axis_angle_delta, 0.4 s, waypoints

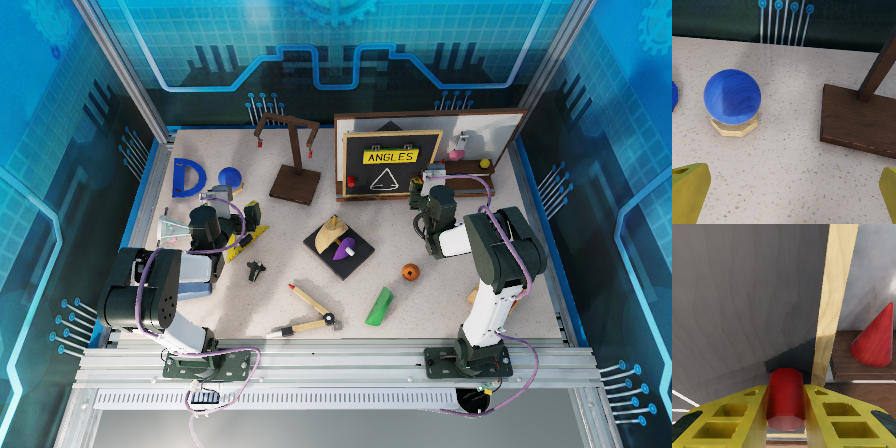R 463 -239 111, 97 5 -25, 5 -100 -1, 18. L 393 269 107, 93 -15 -35, -11 -98 14, 93. Camera -158 -4 961, 50 0 -87, -1 -100 -1

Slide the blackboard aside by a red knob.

right position: 0.0 -5.8 -0.1; rotation: -0.22 0.34 0.91 1.7; gripper: 1.4
left position: 0.0 0.0 0.0
